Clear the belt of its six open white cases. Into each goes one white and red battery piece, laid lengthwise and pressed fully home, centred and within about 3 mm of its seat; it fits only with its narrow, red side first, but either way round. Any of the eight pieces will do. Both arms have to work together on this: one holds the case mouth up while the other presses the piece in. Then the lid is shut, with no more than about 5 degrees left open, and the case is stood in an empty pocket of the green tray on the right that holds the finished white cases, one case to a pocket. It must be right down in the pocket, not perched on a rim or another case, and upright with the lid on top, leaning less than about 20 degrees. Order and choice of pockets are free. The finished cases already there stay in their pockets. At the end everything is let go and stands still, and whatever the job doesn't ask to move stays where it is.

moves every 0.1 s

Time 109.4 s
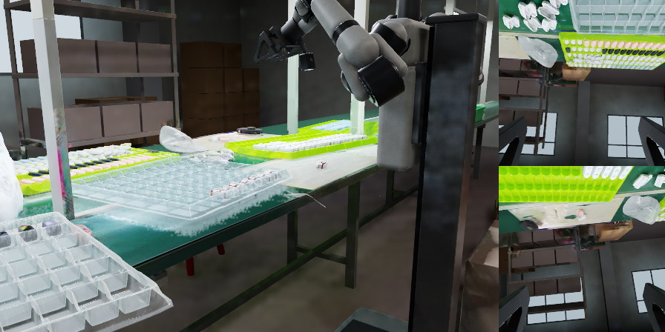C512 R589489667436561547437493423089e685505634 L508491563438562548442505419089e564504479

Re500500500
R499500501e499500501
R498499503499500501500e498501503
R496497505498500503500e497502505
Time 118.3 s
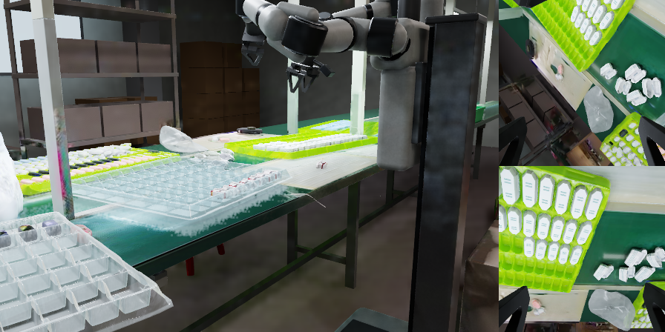C512 R541516653477596514446500416089e634442656 L504485610507570571481571432089e527480496

L503501511495494487500e497473505
L502504508494493487500e499473505
L502507505493493488500e501473504
L502507503493492489500e503473503
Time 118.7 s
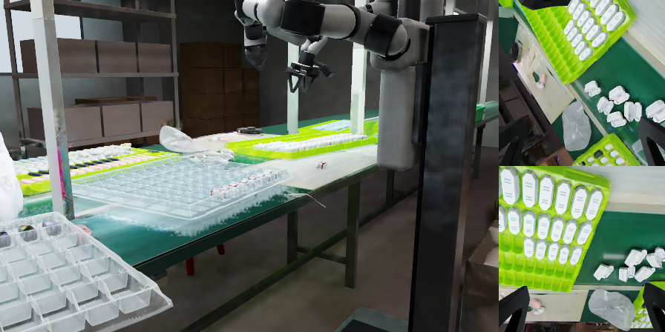C512 R541516653477596514446500416089e634442656 L506489613515574565500566425089e526470498

L502508500493491489500e505473501
L502509496493490490500e507474500
L501511493492489490500e509476499
L502513490491489490500e510477499
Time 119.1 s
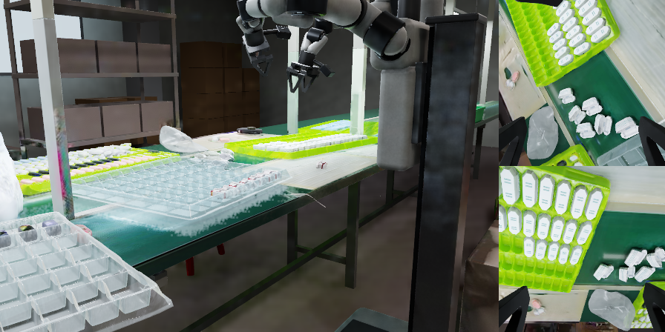C512 R541516653477596514446500416089e634442656 L508497611521579557524553418089e529460498

L502514488491488491500e512479498
L501512485492488492500e513479496
L502513483492488492500e514481496
L502515481491488493500e515483495
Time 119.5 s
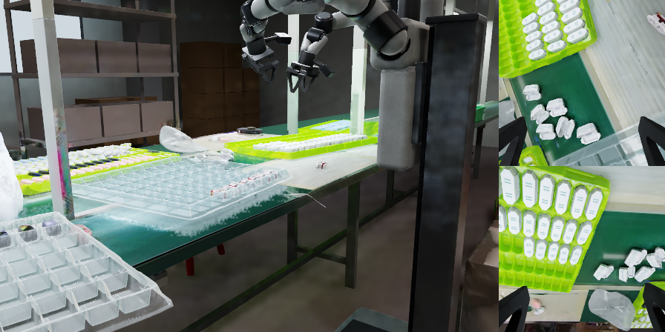C512 R541516653477596514446500416089e634442656 L510504605524583550543537417089e534453497

L502514480492488494500e515485495
L503513479493488494500e516486494
L504514478493488494500e516488494
L505514478493488494500e516489494
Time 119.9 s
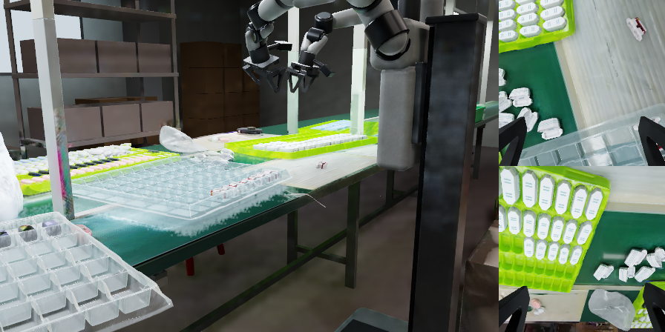C512 R541516653477596514446500416089e634442656 L513512596526586544558522422089e539448495

L504512478493489495500e515491494
L504512479494490495500e515492494
L505511480494490495500e514493494
L506511481495491496500e513494494
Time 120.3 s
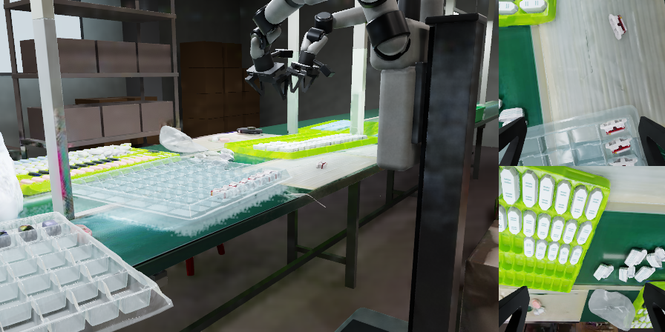C512 R541516653477596514446500416089e634442656 L516518588527588539569510429089e544445493

L504508483496492497500e513495494
L505509483496492497500e512496495
L506507486496493497500e510497496
L503505489497494498500e508498496
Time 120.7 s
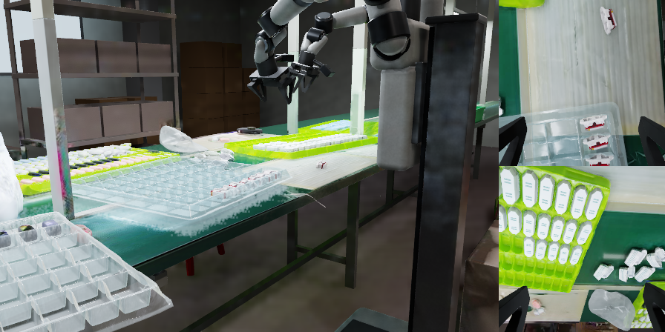C512 R541516653477596514446500416089e634442656 L518521582528589536576503435089e548444491

L503505491498496498500e506498497
L502504493499497499500e505499498
L501502496e504499499
Le502499499
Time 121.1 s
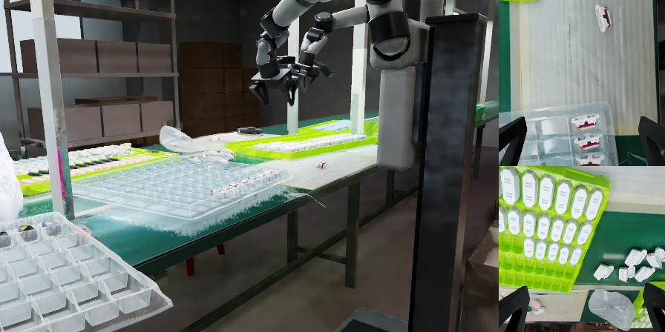C512 R541516653477596514446500416089e634442656 L520523580529589536577501437089e550444491

hold
hold
L498499499
hold
hold
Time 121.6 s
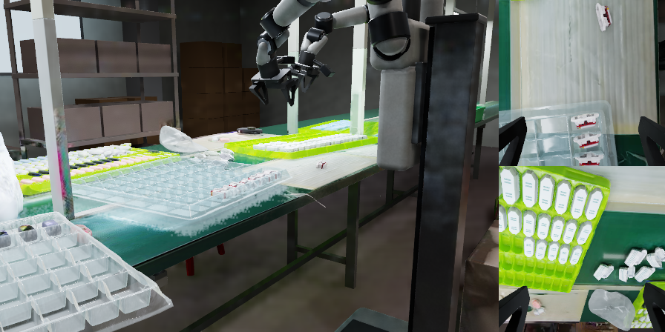C512 R541516653477596514446500416089e634442656 L520523579528589536578501437089e550444491

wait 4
L509510507499509503487
L518520514498518506487
L528526520498524507493
L533527522498526506500
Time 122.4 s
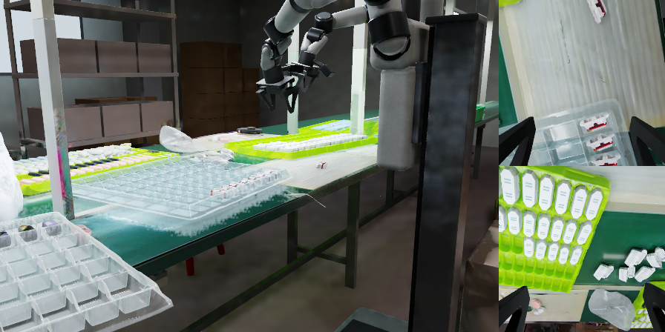C512 R541516653477596514446500416089e634442656 L524529584525593527563506423075e544446494

L529527519498525507500
L529526519498525507500
L531526519498525506500
L531526519498526506500e477509531
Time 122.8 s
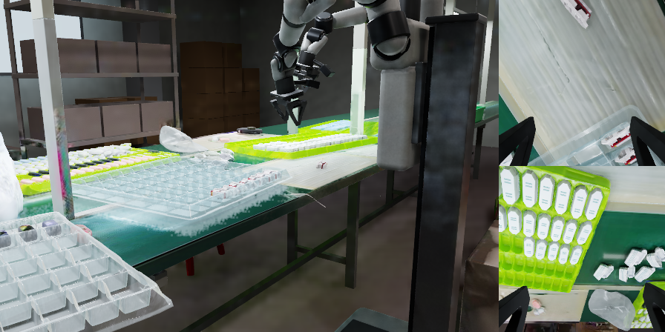C512 R541516653477596514446500416089e634442656 L533539591521596517534509406075e535451502

L532527518497526506500e478508535
L525523520498525509500
L522520523499525510500
L527525517497525508500
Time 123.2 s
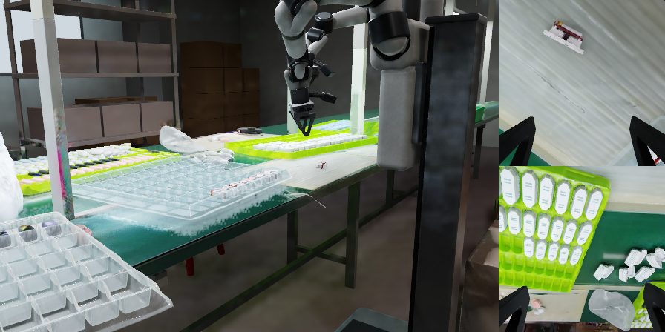C512 R541516653477596514446500416089e634442656 L542548599514599509500509400075e527456515

L527527516496524508500
L527527516496524507500
L526528513496523507500
L523527512497521506500e493514541
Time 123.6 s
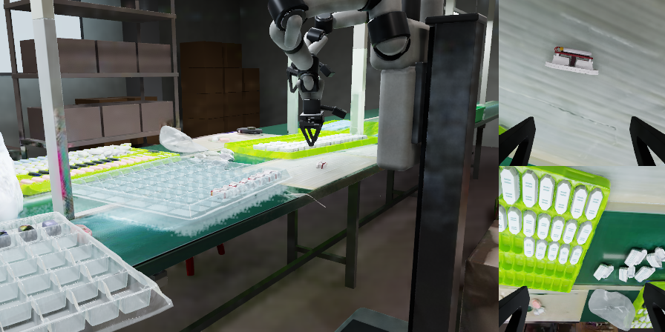C512 R541516653477596514446500416089e634442656 L550558606504600503470504405075e521462530

L519529506497515504500e496515534
L513529504498511503500
L508518502499506501500
L506509498
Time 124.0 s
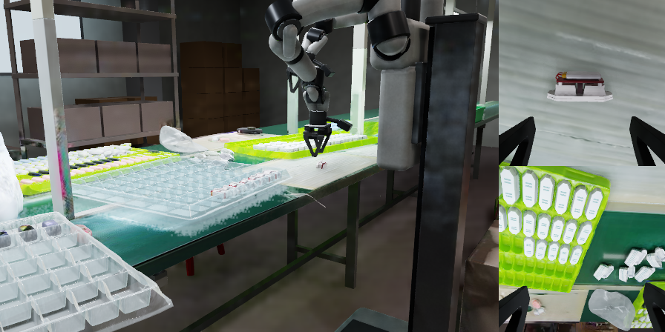C512 R541516653477596514446500416089e634442656 L554566608500600500460500409075e520467539

L503502498
L504502498
L504502498
L503502498
L502501499
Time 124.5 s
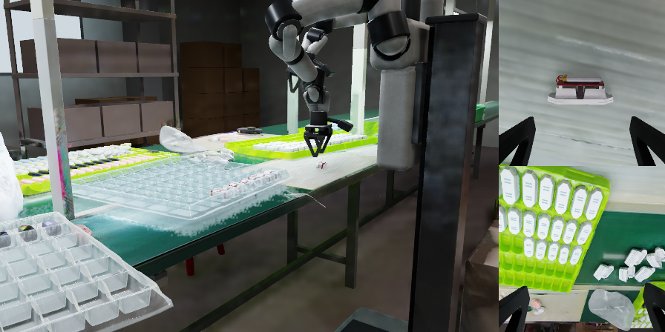C512 R541516653477596514446500416089e633442656 L554566608500600500459500409075e520467539

hold
hold
R485510493495510499490 L502511500
R470520486490519498490 L503522500500502500500
R462528478487522497494 L503523499
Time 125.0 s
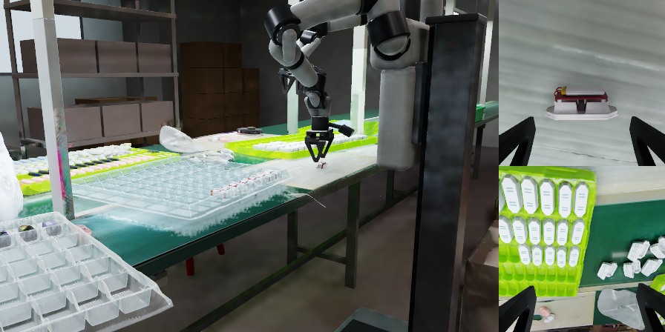C512 R535518652478597513434495425078e629443657 L555570608501600500457500410075e520470541

R463531476486522497500 L501517500
R464530477486523497500 L500511503
R463528477486523497500 L499510501
R463528477486522497500 L499505501
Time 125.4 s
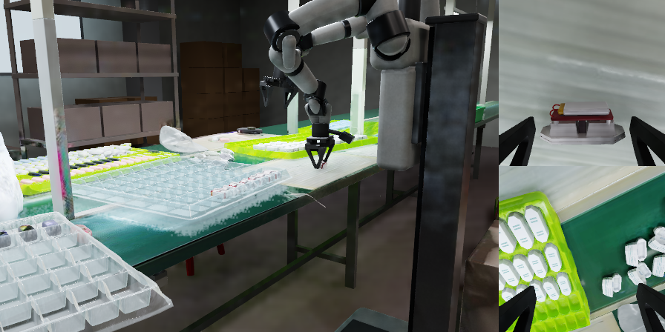C512 R519530644484599500411485456078e612454659 L556576608501600500456500410075e519474543

R463528476486522497500 L498502501
R464529476485522497500 L498500501500499501460
R463529475485522497500 L498500501500499501460
R463529475485523497500 L498500501500499500460
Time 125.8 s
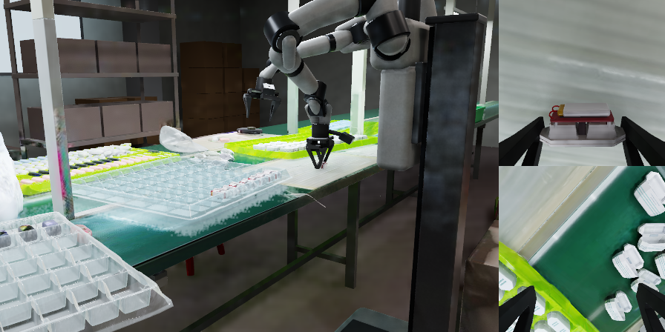C512 R504541637485598487402483490078e598466656 L556576608501600500456500410060e519474543

R463528473485523498500 L498500500500500500460
R463527473485522498500 L498500500500500500460
R463528473485522498500 L498500501500499500460
R462528473485523498500 L498491501
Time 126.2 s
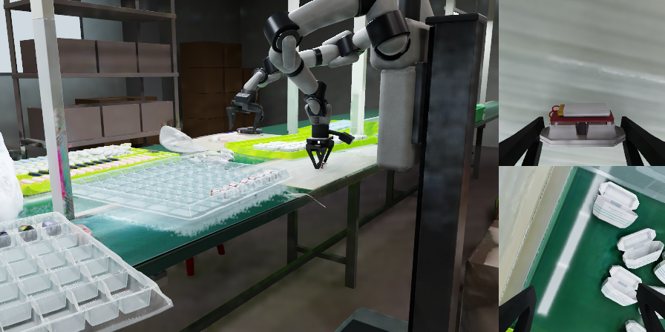C512 R489551630480595476404487526078e586478649 L556576608501600500457500410060e519473543

R462528472485523498500 L499482500
R463528472485522498500 L499469500500501501490
R465528472486521498500 L496461502501503501490
R474530476490515498500 L492469496501510501490
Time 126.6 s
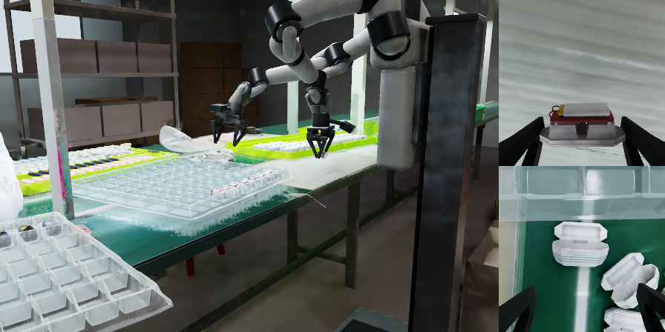C512 R474561624473590467418496556078e573487635 L556566607501600500453501412060e520467540

R483530478493510499500 L488480490500515501490
R492519483495504500500 L486490486500520501490
R498508488497500499500 L484495485501524500490
R499501494 L482498483500525501490
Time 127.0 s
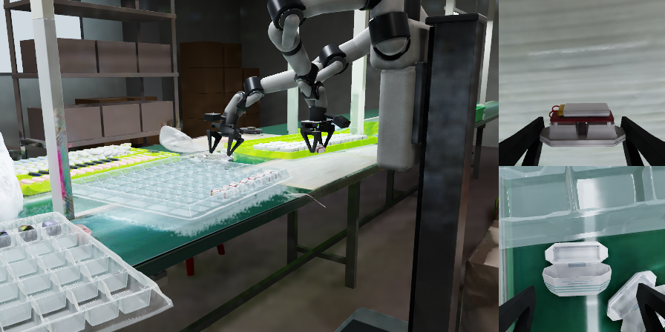C512 R471567620471589465422499562078e568488626 L552563602502600500429501430060e521460536

R500501495 L482499481500525501490
R501501496 L485498482500525500490
R501502497 L483499482500525500490
R501501498 L484499482500525501490
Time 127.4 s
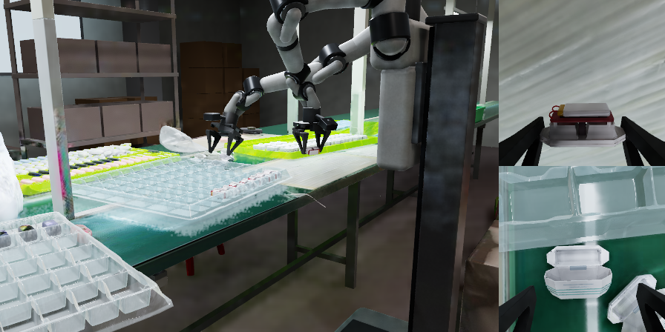C512 R471567620471589464421499561078e568488626 L546563595502600501408502460060e522457534

R501501499 L484499481500525501490
L485499481499525500490
L485499481499525500490
L486501483500523500490
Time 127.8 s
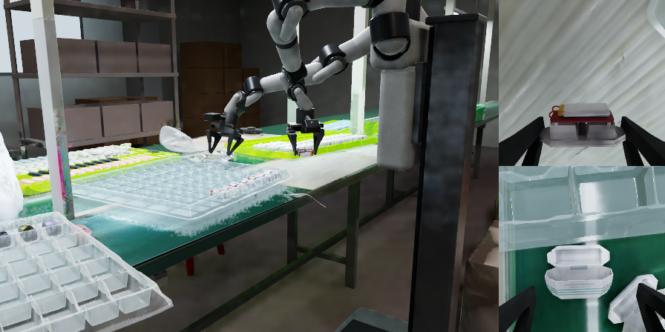C512 R471567619472589464421499561078e568488626 L539563589501600501400501494060e523456532

L487503483500520500490
L494510486499515500490
L498517489499510500490
L502525493499505499490
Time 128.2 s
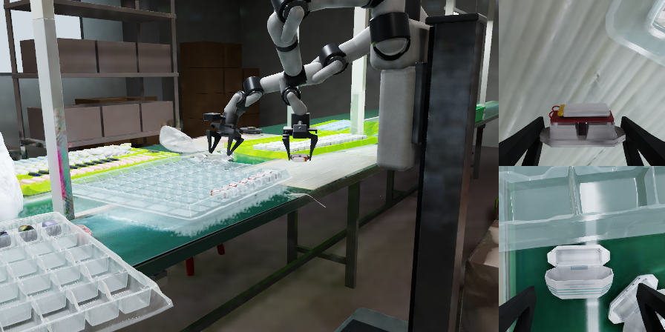C512 R471567619472589464421499561078e568488626 L536566584500600501401500513060e523457530

L502529497
L503524501
L504518500
L502509501
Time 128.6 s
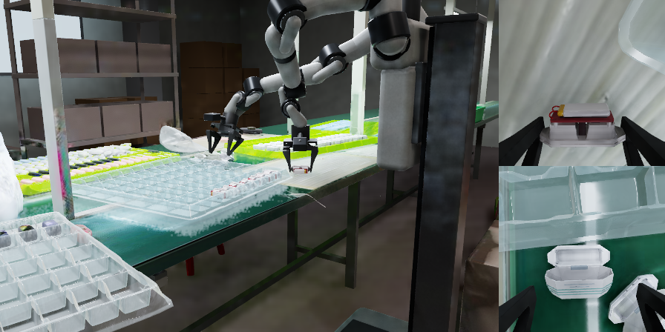C512 R471567619472589464421499561078e568488626 L537576583501600500401501513060e521463532

L500504501
L500501501500500500517
L500501501500500500517
L501500501500500500516
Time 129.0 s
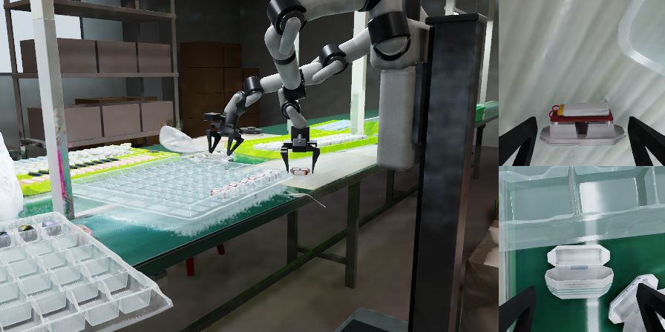C512 R471567619472589464421500561078e568488626 L536576583501600500401501513073e521464533

hold
hold
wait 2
L500488500
L500476500
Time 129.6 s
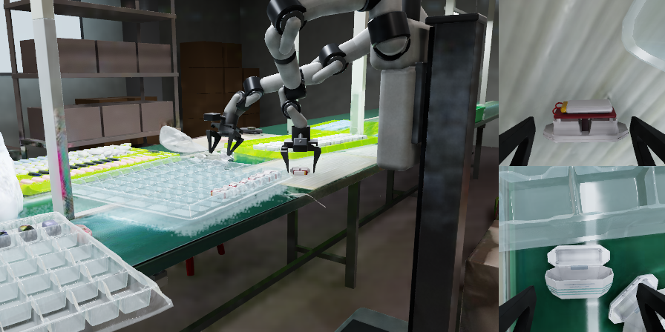C512 R471567619472589464421500561078e568488626 L537574584502600500401502514075e521463533

L499469500500498501500
L495469499500494501500
L495480500500482501500
L495491500500472501500
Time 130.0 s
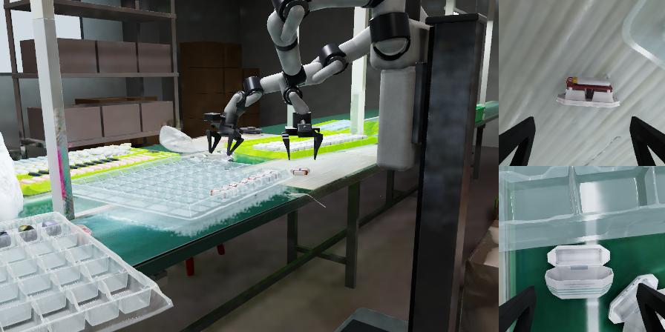C512 R471567619472589464421500561078e568488626 L538566584502600499400502503075e523457529

L496498498500468501500
L495499499500467501500
L495499499500466501500
L497499499500467501500
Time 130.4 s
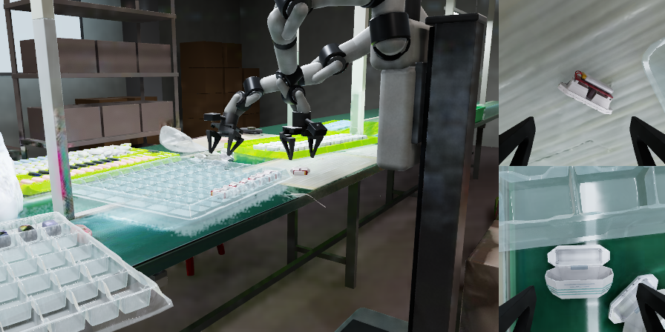C512 R471567619472589464421500561078e568488626 L537565584500600500412500453075e524456524

L498500498500467500500
L501501497500467499500
L501502495499467499500
L501501495499467500500
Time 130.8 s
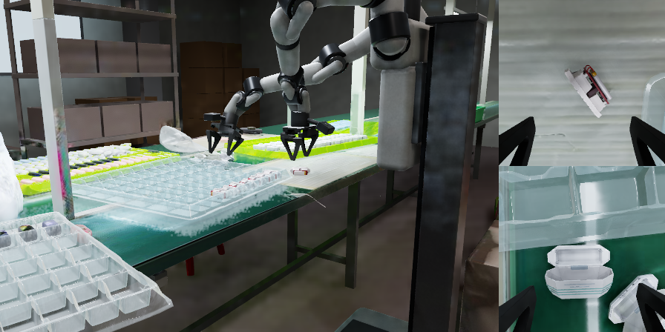C512 R471567619472589464421500561078e568488626 L536565585500600501443501418075e526456518

L501500495499467500500
L501500495499468499500
L501501496499468500500
L501501496499467501500
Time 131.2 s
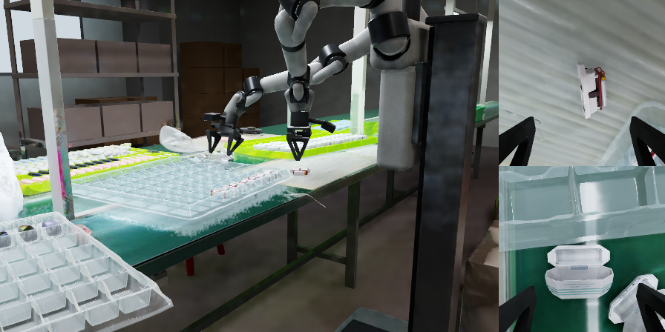C512 R471567619472589464421500561078e568488626 L535564585499600500485500401075e527458515

L503501496498468501500
L502502495497468502500
L502501497497468503500
L503500499498468502500
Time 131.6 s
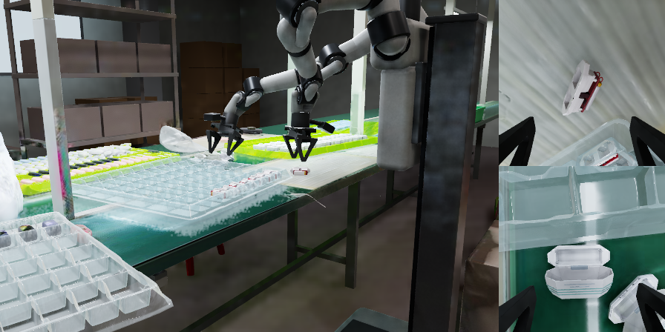C512 R471567619472589464421500561078e568488626 L535565582496600494533496406075e525462515

L504499503499469502500
L502500503499469503500
L504501502498469503500
L504501502498469503500e490533516
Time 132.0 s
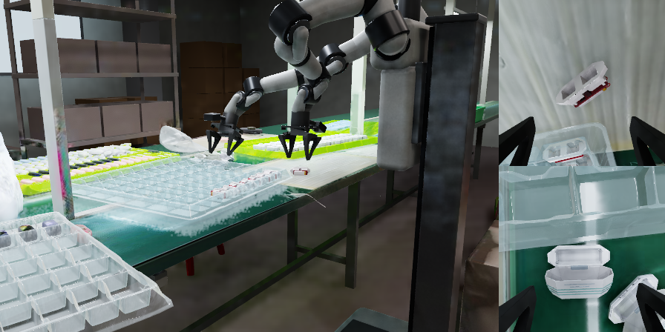C512 R471567619472589464421500561078e568488626 L535565582495599489568496426075e522471519

L505501501499469503500e493542512
L503501501498470503500
L505503500498470502500
L500502498497467503500
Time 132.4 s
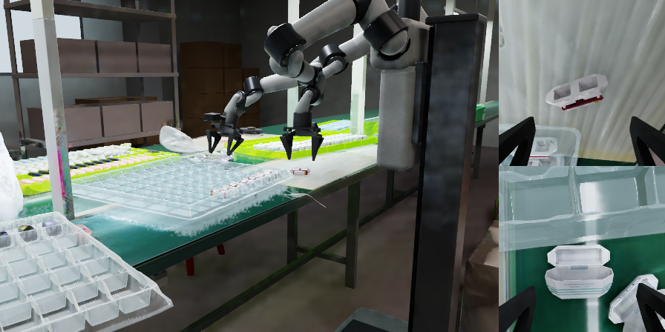C512 R471567619472589464421500561078e568488626 L538566581499599485590495457075e519480527

L497498502498473503500e505423550
L487498506499473508500e512416558
L471500512500473514500e517429558
L473499511501486512500e514460536
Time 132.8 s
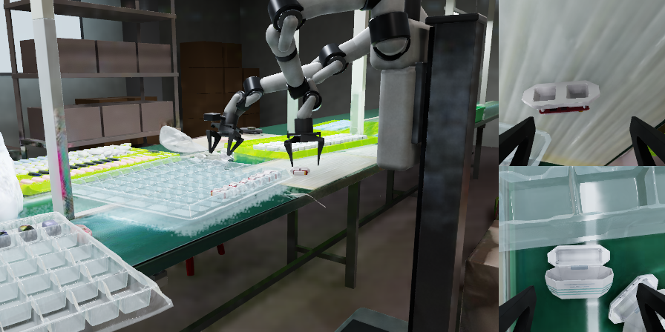C512 R471567619472589464421500561078e568488626 L539570580501598481599496486075e522461542

L486495511502498506500
L497497505
L497499502
L497499501
L498499501
L498499501
L498499501
L498499501
L499499501
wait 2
R500510495
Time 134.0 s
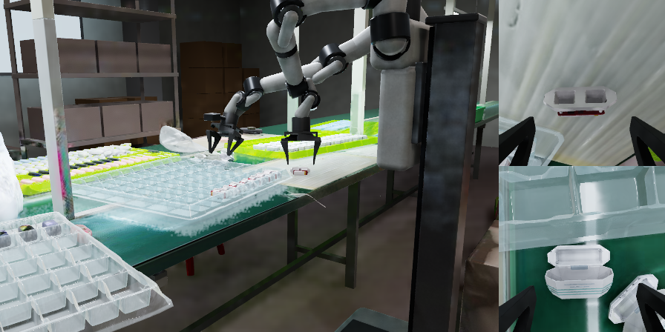C512 R471567619471589464421499561078e568489626 L537569582499598482599499487075e523458545

R500520490500499501500
R502523490 Le506488509
R502520494 Le508485512
R499513499
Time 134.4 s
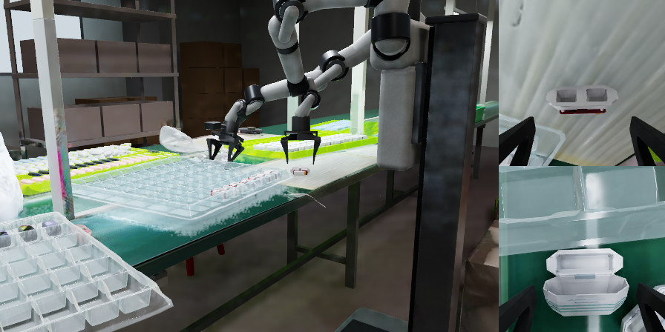C512 R471575618471589464421499561078e568494624 L537569582498598482599500486075e524456547

R500512496
R499506495 L500501498
R499502497 Le505492507
R498499499500499500460 Le505492507
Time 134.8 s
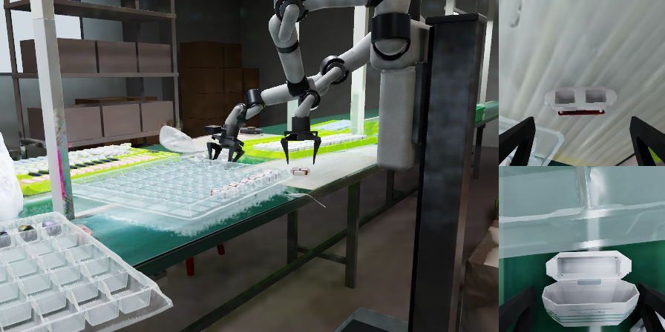C512 R472577617472589464421500561078e568497623 L537569582499598482599499487075e525455548

R499499499500499500460
R499500499500500501460
R500500500500500501460
R500500505501501500460
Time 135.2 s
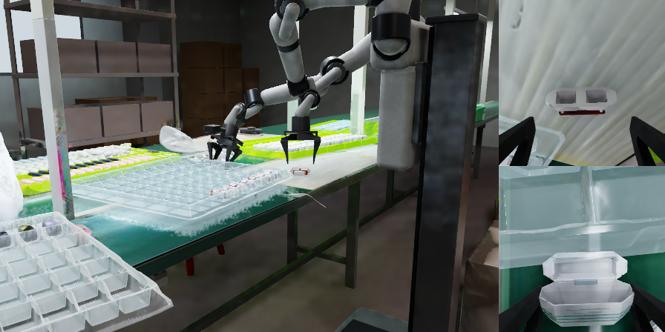C512 R471576615471588462420500560064e568497623 L537569582498598482599499486075e525454550

R500500505
R500492501 L500504500490500502500
R500484498 L500507502481499503500
R499470504e506485514 L502508505476500503500
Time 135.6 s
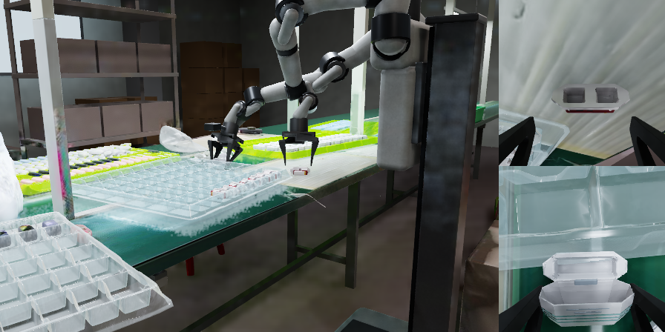C512 R471573614473588462420501560064e568494625 L535570582496594465599500489075e527457559

R499462509e510488521 L506508507476501502500e523520562
R508466517 L505509506481502502500e526516553
R516472526 L505509503485502502500
R530487541 L505509502493501500500
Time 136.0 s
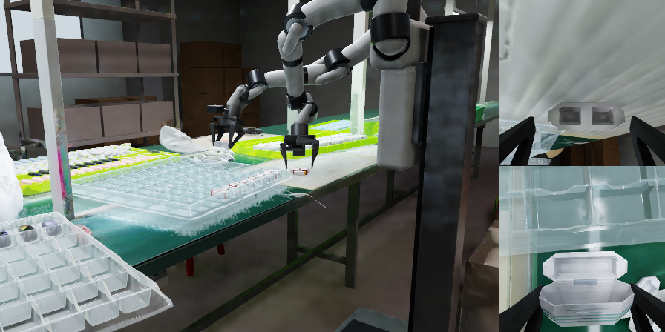C512 R475560618472588461419500559064e575492636 L536573585494583445599500490075e534464577

R540497550 L502512496497501500500
R547503556501503499490 L502507496e508500509
R548504556501503499490 L501503497e509497509
R540507547 L501499503500501500460
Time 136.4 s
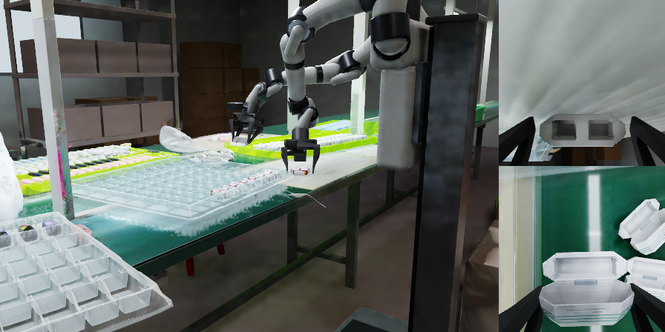C512 R491560638471588463421500561064e591492652 L537576583494582443599499489069e536466580

R533512538 L500500502500500500460
R520519521 L500500501500500500460
R512526508 L501500500500500500460
R506531500 L501500500500500500460
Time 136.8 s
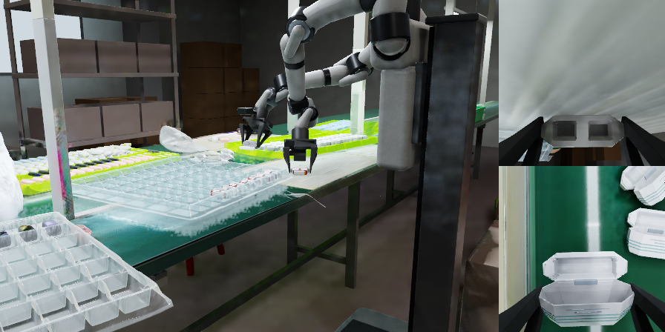C512 R498566646471588463421499561064e597494657 L536576583494582443599500489060e536465580

R503533499 L501500500500500500460
R500526496 L500491500
R499519495 L500482500
R498510497 L498471501502501499490
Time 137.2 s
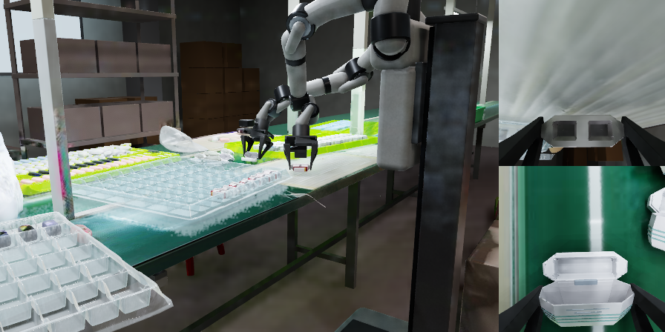C512 R499576646472589463421500561064e596498655 L537572584494582444599499488060e537461579

R498504498 L496466501504501498490e504464488
R498500498500500501515 L487472501511503496490e495462472
R498500498500500501515 L482480504518505494490
R499490499500500500514 L481486503521505492490
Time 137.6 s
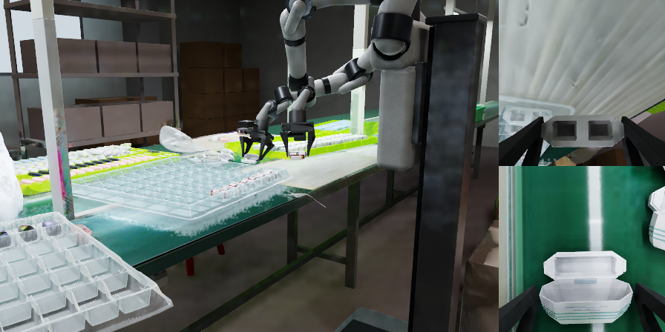C512 R499576646472589463421500561076e596498655 L534563585497591459598494480060e535449567

R500480499 L480486502522506492490
R499468499 L482486504523506491490e489481437
R501463503502500499500 L482485504523506491490e492486436
R503474504508500494500 L481487503523505490490
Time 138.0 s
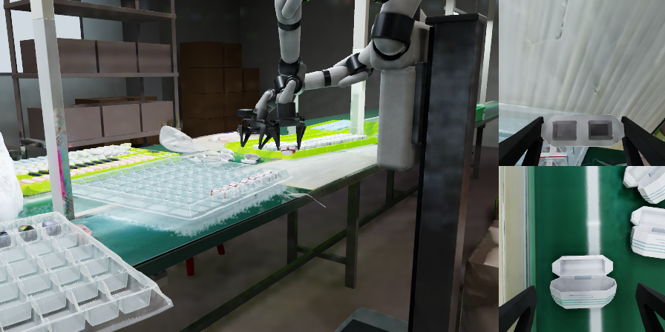C512 R498566645471589464421499561077e597494657 L528558588505599486595491469060e531441547

R504484504513500489500 L482487502522506490490
R503492503517500486500 L481487500521506491490
R501494502519499486500 L483487500521507491490e503505448
R500499501517499487500 L483488500522507491490e502511451
